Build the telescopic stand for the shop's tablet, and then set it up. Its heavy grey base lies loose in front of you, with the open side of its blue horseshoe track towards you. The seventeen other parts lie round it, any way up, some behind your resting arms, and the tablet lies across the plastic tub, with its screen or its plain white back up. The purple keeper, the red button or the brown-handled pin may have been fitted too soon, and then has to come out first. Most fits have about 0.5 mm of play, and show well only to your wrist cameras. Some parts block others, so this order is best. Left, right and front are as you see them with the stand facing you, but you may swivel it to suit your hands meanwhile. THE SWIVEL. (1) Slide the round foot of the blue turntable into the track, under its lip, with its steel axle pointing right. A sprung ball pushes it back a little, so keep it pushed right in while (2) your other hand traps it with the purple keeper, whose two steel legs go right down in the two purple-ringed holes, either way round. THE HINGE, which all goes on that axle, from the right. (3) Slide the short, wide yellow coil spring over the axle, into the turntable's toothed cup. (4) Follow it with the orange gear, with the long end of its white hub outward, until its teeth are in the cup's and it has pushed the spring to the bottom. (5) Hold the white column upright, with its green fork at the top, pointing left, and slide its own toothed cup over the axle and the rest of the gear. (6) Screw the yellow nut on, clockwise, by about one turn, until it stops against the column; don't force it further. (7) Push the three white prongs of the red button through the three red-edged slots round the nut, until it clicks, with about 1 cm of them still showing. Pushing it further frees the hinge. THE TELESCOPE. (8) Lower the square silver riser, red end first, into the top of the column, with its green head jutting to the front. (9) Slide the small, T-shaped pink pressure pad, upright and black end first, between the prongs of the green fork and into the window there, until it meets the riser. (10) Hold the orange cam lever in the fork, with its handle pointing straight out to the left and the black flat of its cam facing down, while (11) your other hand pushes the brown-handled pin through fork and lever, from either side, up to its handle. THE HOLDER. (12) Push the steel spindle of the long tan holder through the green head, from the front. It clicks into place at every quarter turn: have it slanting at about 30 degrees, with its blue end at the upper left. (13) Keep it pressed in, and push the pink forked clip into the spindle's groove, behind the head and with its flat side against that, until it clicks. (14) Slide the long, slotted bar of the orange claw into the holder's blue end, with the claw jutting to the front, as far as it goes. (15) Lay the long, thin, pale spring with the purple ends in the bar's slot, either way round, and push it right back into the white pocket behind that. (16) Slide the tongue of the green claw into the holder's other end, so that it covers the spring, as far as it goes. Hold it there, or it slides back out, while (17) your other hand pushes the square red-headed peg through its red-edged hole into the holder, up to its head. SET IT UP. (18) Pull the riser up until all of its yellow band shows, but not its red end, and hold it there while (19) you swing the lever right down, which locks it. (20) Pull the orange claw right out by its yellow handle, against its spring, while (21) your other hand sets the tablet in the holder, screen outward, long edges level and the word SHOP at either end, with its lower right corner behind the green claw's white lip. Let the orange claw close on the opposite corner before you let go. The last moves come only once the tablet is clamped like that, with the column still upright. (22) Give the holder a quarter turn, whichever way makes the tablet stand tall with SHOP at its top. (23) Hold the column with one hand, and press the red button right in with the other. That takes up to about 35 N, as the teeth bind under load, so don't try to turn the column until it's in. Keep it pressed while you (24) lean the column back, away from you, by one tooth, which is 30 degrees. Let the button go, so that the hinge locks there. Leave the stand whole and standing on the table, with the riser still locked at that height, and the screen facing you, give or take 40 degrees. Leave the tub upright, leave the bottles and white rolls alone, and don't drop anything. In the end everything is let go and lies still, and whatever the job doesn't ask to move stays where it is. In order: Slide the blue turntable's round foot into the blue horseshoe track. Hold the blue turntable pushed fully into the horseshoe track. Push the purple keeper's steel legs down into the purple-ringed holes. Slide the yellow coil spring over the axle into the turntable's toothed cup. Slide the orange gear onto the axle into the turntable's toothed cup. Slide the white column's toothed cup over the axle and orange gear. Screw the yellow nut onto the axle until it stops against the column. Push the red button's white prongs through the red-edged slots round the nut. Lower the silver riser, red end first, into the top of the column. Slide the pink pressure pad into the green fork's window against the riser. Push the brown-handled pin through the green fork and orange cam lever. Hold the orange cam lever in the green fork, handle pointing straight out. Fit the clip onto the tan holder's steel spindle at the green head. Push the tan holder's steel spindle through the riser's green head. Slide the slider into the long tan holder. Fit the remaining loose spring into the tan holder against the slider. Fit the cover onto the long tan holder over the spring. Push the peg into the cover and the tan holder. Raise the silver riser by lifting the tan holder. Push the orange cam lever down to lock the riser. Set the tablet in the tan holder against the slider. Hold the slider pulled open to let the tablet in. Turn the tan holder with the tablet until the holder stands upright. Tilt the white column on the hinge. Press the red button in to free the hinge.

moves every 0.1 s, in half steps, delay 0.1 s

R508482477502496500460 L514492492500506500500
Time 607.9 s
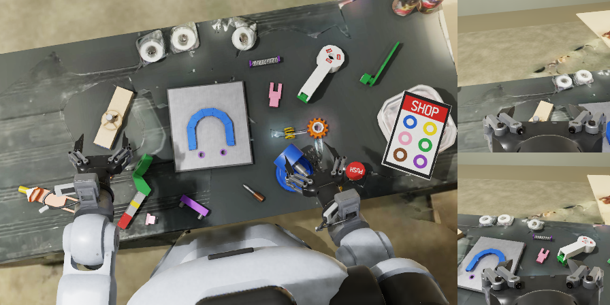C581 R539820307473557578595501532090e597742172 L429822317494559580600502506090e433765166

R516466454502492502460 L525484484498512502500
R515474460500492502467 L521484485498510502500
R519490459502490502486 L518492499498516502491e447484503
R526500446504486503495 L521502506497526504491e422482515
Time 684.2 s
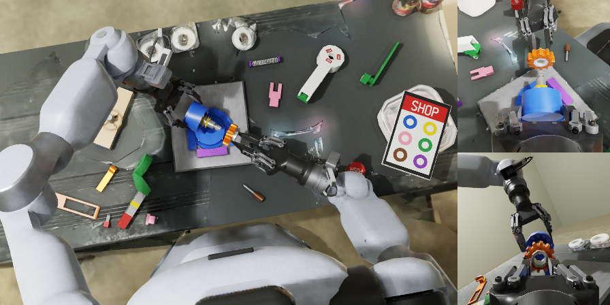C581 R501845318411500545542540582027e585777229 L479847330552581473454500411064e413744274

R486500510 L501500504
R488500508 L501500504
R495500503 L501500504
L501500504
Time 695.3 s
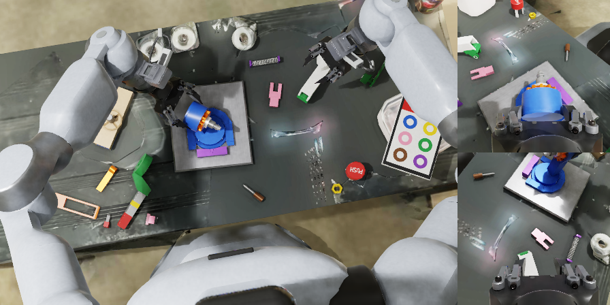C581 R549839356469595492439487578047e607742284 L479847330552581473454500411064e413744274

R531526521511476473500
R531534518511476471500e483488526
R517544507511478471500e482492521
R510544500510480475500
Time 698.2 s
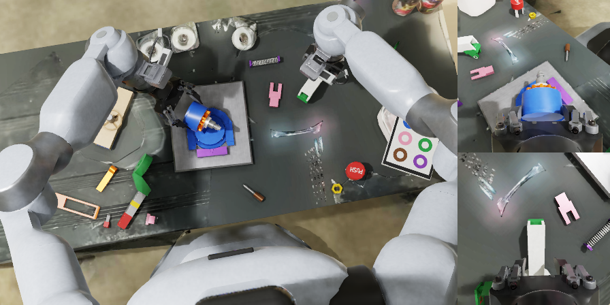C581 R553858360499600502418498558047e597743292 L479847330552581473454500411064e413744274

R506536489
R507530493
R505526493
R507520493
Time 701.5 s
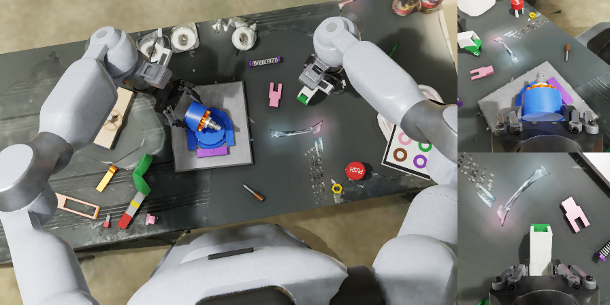C581 R552862356494600499423496563030e598746289 L479847330552581473454500411064e413744274

R459466477495524530490
R463466477495526530490
R462466475495524530490
R457466476495524530490
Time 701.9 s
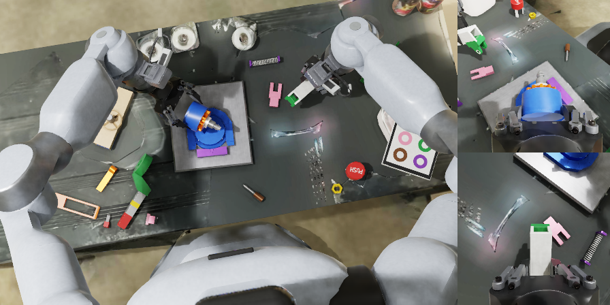C581 R544856350473596498437484576030e605745283 L479847330552581473454500411064e413744274

R458468475493524529490
R458468475493524529490
R460468475495526530490
R460468475495526530490
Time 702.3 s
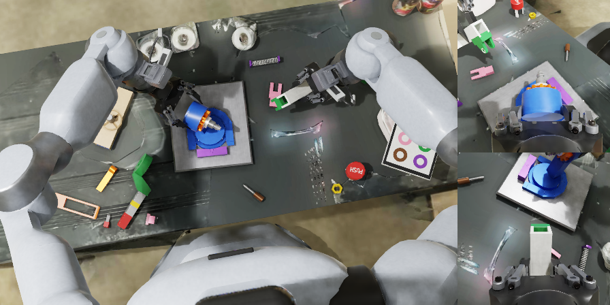C581 R537851345456590499454478586030e611745276 L479847330552581473454500411064e413744274

R460468473493524529490
R458468475493524531490
R460468475495526530490
R462470471495526530490
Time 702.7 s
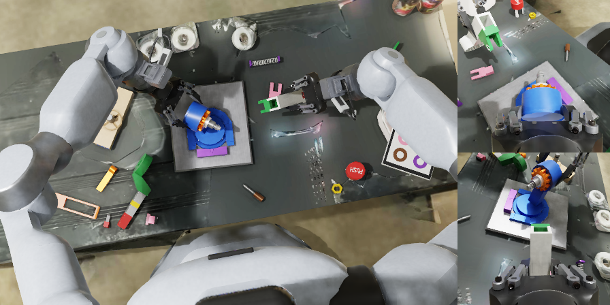C581 R528845338436577506479475595030e617746266 L479847330552581473454500411064e413744274

R458468471493524529490
R460470473493524529490
R458468475495524530490
R460468471495524530490
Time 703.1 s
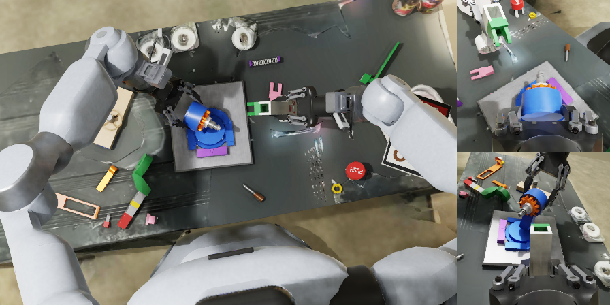C581 R521840333424563516502478597030e620747257 L479847330552581473454500411064e413744274

R458468471493524531490
R458468473493524531490
R458468475495524530490
R454466472495524532490
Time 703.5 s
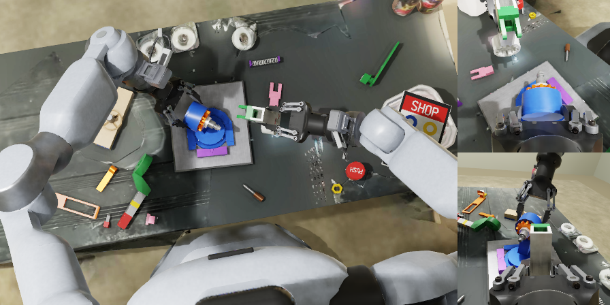C581 R513835327416547528523485596030e621749248 L479847330552581473454500411064e413744274

R454468472493526531490e489524445
R456470472493526529490
R455468478496520526490
R462472483497514520490
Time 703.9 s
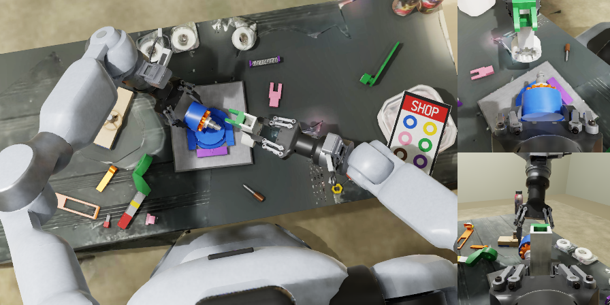C581 R505830321414532540541496591030e620753239 L479847330552581473454500411064e413744274

R469474493498510514490
R472482499499506508490
R474486508
R478490510
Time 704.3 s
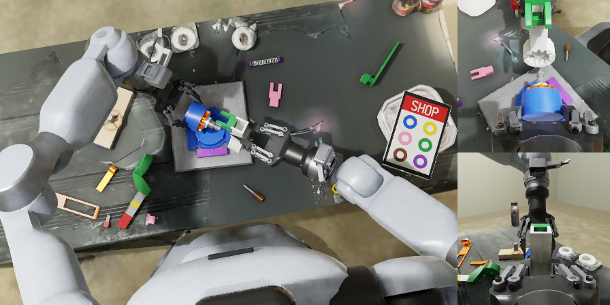C581 R500828320415528544546500589030e618755236 L479847330552581473454500411064e413744274

R480490513501500504490
R480492511
R482492509
R482492509
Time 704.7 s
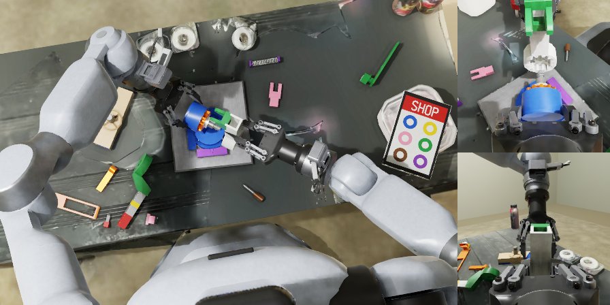C581 R498827321414527544546501589030e616757236 L479847330552581473454500411064e413744274

R486492508502502502490
R493492505
R495494503
R495494503
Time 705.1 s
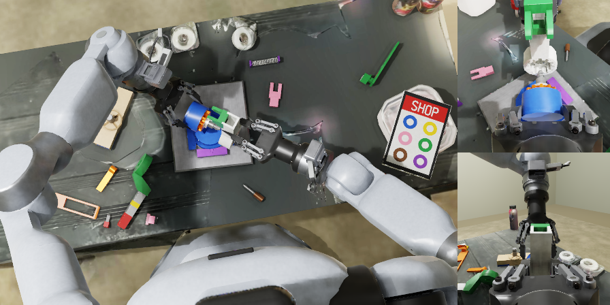C581 R496827322415526545546501589030e615758236 L479847330552581473454500411064e413744274

R495494503
R495494503
R495494503
R497496504
R498496502
hold
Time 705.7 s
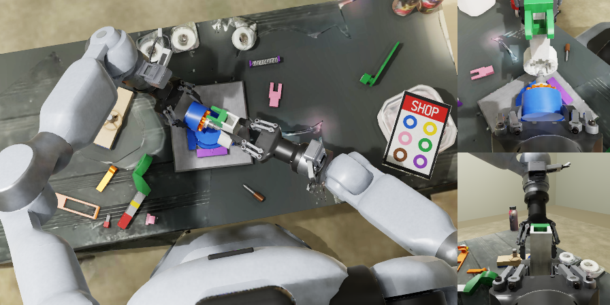C581 R496826322414526545547500589030e614758236 L479847330552581473454500411064e413744274

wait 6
R489500506
R478500512502500498490
R471500515
R473502514
R484502509
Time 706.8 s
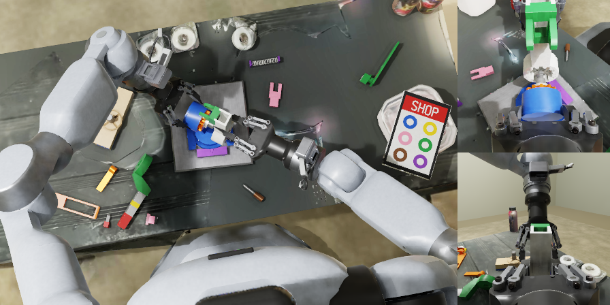C581 R490826324414526545546499589030e612761238 L479847330552581473454500411064e413744274

R486500508
R488502508502500498490
R489500506
R493502507
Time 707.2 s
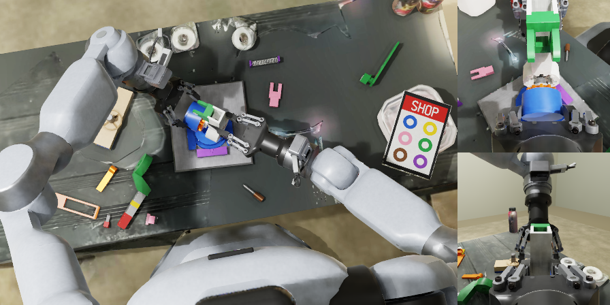C581 R488826326414525545546498589030e610762239 L479847330552581473454500411064e413744274

R493502507
R491502505
R493502503
R493504505
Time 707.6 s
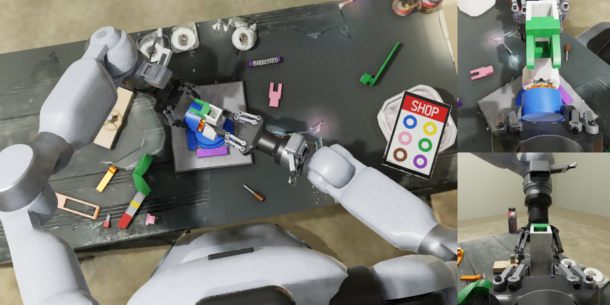C581 R486826326415526545546498589030e609763239 L479847330552581473454500411064e413744274

R491502507
R493502505
hold
hold
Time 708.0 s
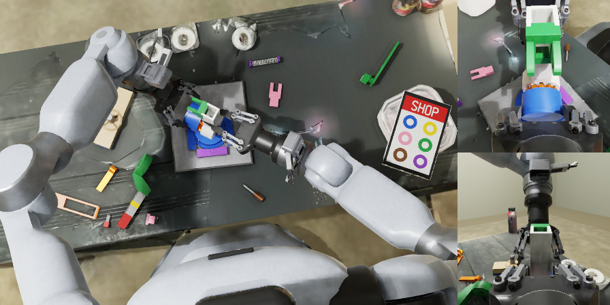C581 R485826327415525545546498589030e608764240 L479847330552581473454500411064e413744274

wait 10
R500500502498500502490
R497498504497500506490
R496500501500500502490
R496500499504500499490
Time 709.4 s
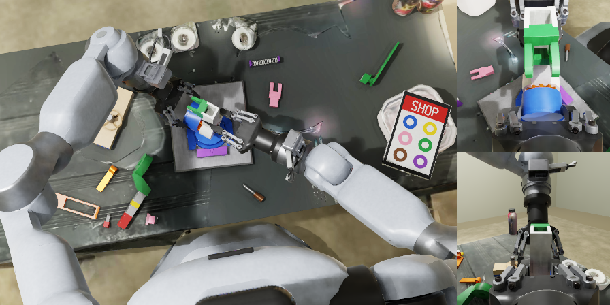C581 R485826327414524545546500589030e607764240 L479847330552581473454500411064e413744274

hold
R498500500
R496500501
R493500503
